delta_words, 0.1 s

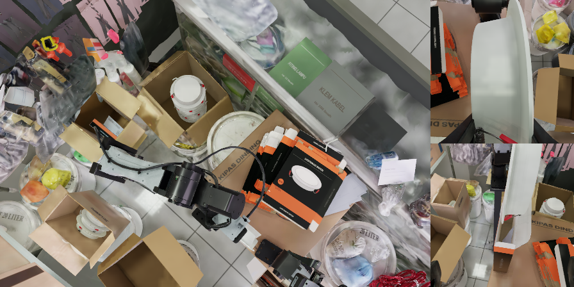R 176 906 -180, -74 47 48, 51 -8 86, 98. L 26 883 -43, 35 86 -38, -66 -5 -75, 35. Camera 1219, 0 98 17, 100 0 0

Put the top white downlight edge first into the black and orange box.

R up 2 near 1 tipaway 0 open 1 L left 4 up 6 near 3 tipnear 1 close 35
